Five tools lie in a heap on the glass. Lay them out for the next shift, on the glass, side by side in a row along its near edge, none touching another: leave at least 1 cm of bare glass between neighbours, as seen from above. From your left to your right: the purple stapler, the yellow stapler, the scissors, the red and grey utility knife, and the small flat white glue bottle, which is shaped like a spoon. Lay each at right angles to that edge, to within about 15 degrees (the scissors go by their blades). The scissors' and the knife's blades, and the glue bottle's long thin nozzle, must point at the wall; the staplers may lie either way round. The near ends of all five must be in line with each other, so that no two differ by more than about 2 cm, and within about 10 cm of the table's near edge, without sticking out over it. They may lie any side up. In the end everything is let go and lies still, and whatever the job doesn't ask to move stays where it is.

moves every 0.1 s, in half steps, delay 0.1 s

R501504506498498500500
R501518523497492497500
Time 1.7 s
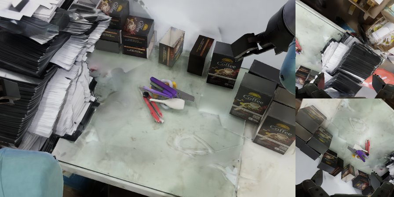C553 R554618372487589544403499474088 L424612334488586550404503472088

R501540549492484492500
R495564575489476487500
R482590596484470482500
R462612610485464478500
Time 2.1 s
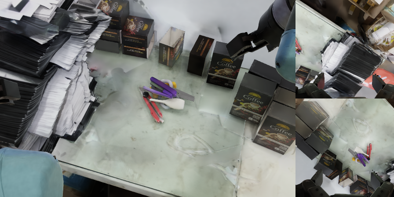C553 R553626381488592537407502464088 L424612334488586550404503472088

R440634617483460476500
R418656612484456474500
R398670602484456472500
R386676584486456470500
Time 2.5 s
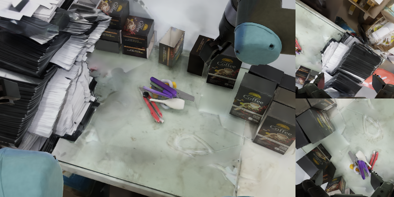C553 R542651402495597525420511441088 L424612334488586550404503472088

R378674564488458473500
R383664543491462475500
R395642527493468478500
R419610512496476483500
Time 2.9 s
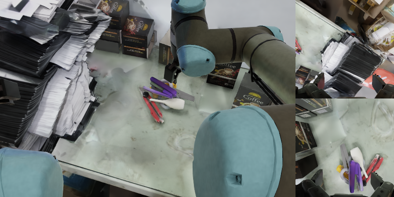C553 R521682413506598518440518422088 L424612334488586550404503472088

R448568504496484489500
R477528501501492496500
R494508501
hold
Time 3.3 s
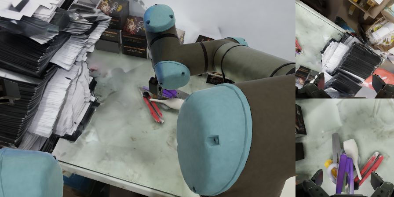C553 R512694414511598517449521417088 L424612334488586550404503472088

hold
hold
R499510506495502495473
R496520509492506490473
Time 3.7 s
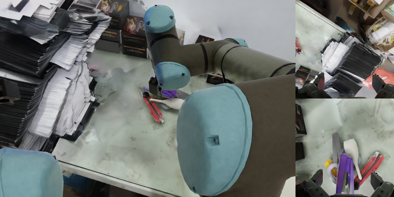C553 R512694414511598517449521417087 L424612334488586550404503472088

R495530513489508485474
R496520507494506490488
R501522506495504495500
R503524503
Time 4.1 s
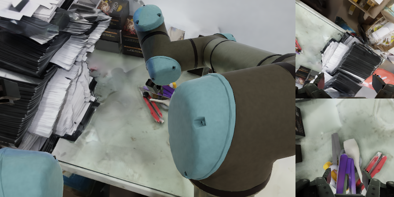C553 R512698415518598512447520418061 L424612334488586550404503472088

R505534505
R505522505
R505524503
R505526503
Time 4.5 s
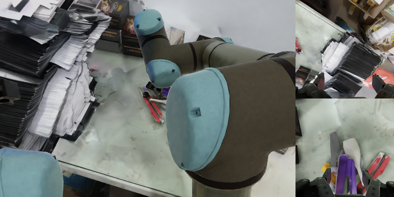C553 R512703416519598511447520418061 L424612334488586550404503472088

R507534504
R505522503
R506518501
R504516501
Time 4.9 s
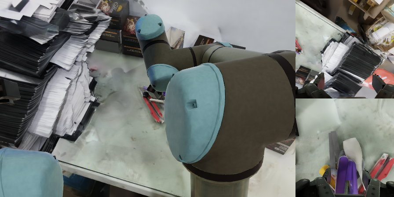C553 R513707417519598511447520418061 L424612334488586550404503472088

R504518501
R504514501
R504508501
R502506500
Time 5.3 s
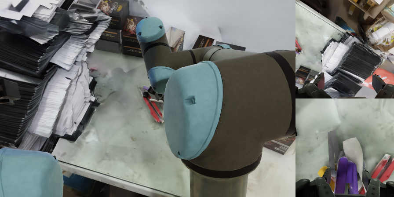C553 R513709417519598511447520418061 L424612334488586550404503472088

R500504500499500498460
R500502500500500498460
R500500500500500500460
R500500500500500500460
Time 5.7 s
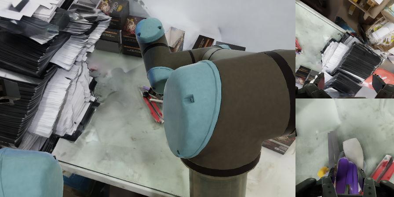C553 R514710417519597511447520418043 L424612334488586550404503472088

R500500500500500500460
R501498502500500500460
R500500500500500500460
hold
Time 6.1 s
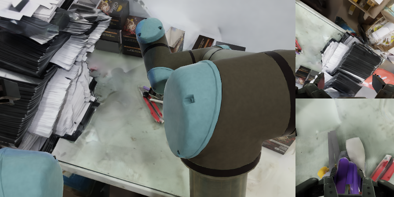C553 R514710417519598511447520418041 L424612334488586550404503472088

hold
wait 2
R500490500
R500480500
R500456500
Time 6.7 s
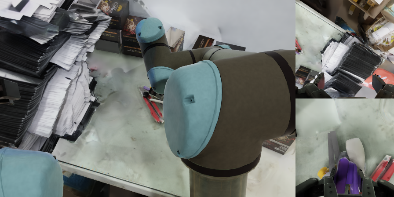C553 R514709417519597511447520418041 L424612334488586550404503472088

R500440502
R489434493
R479440483
R483464484
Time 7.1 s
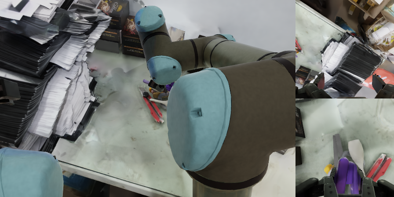C553 R513700416519597511447520418041 L424612334488586550404503472088

R494482492
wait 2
R500500500500502500490
R493502496501506502490
R485506492503512505490
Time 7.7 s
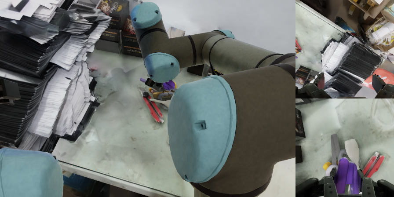C553 R511696415519598511446520418041 L424612334488586550404503472088

R473510485504516507490
R466512480506520508490
R457514474506526510490
R453518471507530512490
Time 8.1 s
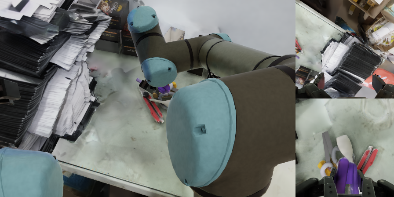C553 R506698412517598512437520425041 L424612334488586550404503472088

R448520465507534514490
R444520460507538514490
R439520455507542516490
R437522453507542516490
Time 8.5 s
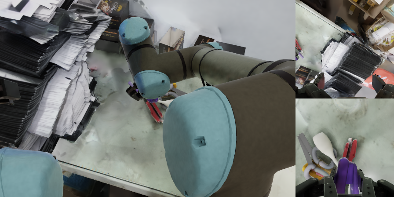C553 R497701406511598513420517442041 L424612334488586550404503472088

R438522449504544517490
R437522446504546517490
R437522444502548519490
R438522440502546519490
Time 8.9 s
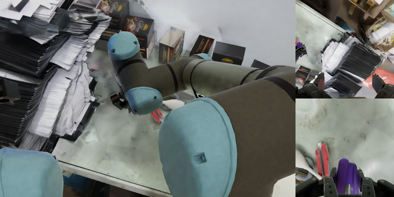C553 R486705397504599514406509467041 L424612334488586550404503472088

R442520441500546518490
R442518439500544518490
R446518440498544518490
R450516439498542518490
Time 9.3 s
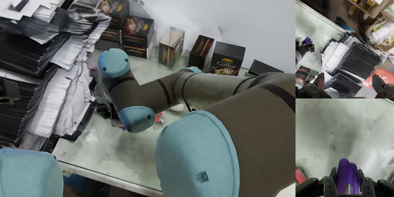C553 R475709386497599514400498496041 L424612334488586550404503472088

R456516443496540516490
R459514445496536516490
R464512451495534513490
R470510454495530511490
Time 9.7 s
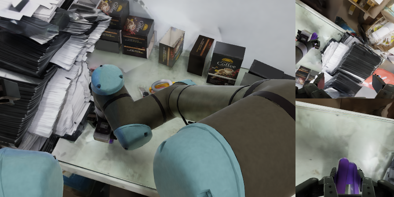C553 R466712375490599513404487523041 L424612334488586550404503472088

R474508461496526509490
R479508468496520507490
R485506476497514505490
R491504486497508503490
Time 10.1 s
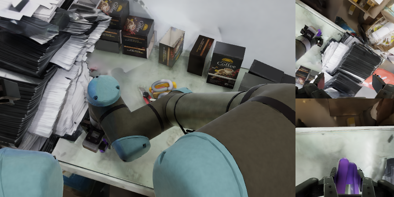C553 R462713369487598513409483537041 L424612334488586550404503472088

R496502491
hold
hold
hold
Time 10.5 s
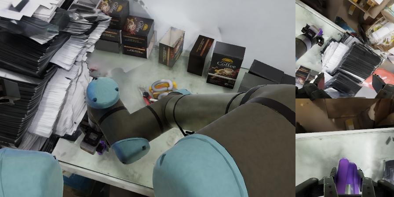C553 R462713368486598512409483538041 L424612334488586550404503472088

hold
R500512498
R500522500
R500528500
R500524500
R500516500
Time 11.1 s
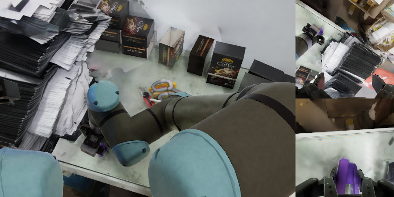C553 R462717368486598512409482538041 L424612334488586550404503472088

R500512500
R500508500500500500517
R500506498500500500517
R503506497500500500517
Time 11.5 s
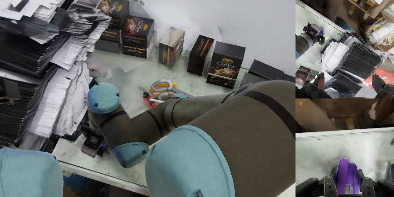C553 R461718368486598513409482538044 L424612334488586550404503472088

R500504498498500500514
hold
hold
hold
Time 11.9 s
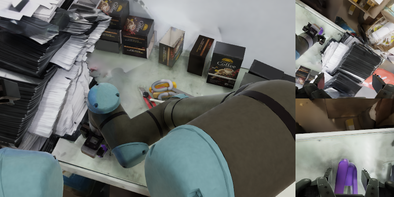C553 R461718368486598512409482538057 L424612334488586550404503472088

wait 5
R508456494
R513412489
R521398499
R524422512
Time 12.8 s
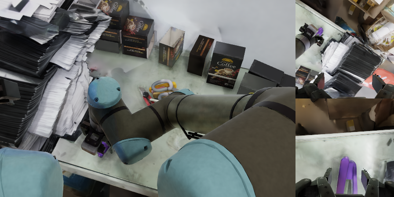C553 R463710367486598511409483538057 L424612334488586550404503472088

R519462515
R506480508
hold
hold
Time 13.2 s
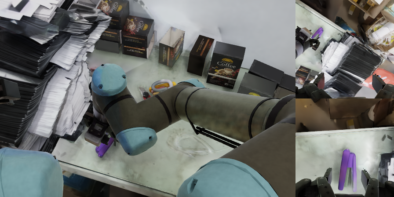C553 R466703368486598512409483538057 L424612334488586550404503472088

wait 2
R503498505502504500500
R518498519500514500500
R538496540500532500500
R562496560498548501500
R579494574500562502500
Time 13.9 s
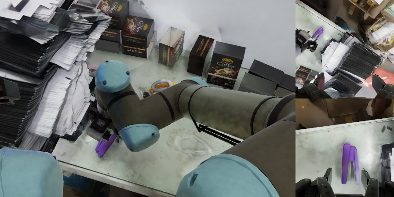C553 R470702373488598513415483549057 L424612334488586550404503472088

R598492582500572502500
R610490585500580502500
R620490585499582504500
R625490580499584504500
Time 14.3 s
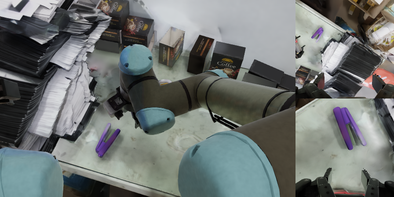C553 R488701387493598517445482582057 L424612334488586550404503472088

R625490572501582504500
R621490563501578502500
R611492550501570502500
R597492541501558502500
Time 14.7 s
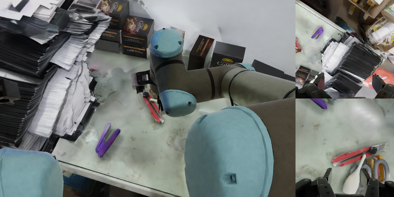C553 R512699401501598519498481598057 L424612334488586550404503472088

R576494528501546502500
R547496517501528502500
R521498507502512500500
R505498503
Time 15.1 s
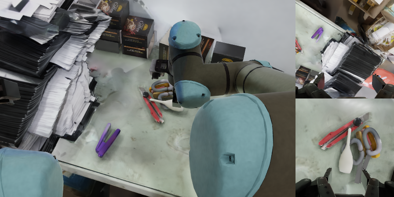C553 R522699405504598519518481596057 L424612334488586550404503472088

hold
hold
hold
R502512499504502499500
R502524499509502498500
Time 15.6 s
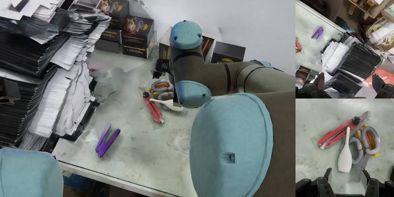C553 R523699405504598520519480596057 L424612334488586550404503472088

R505534497513504497500
R502528499509502498500
R504528499509502498500
R504530501506502499500
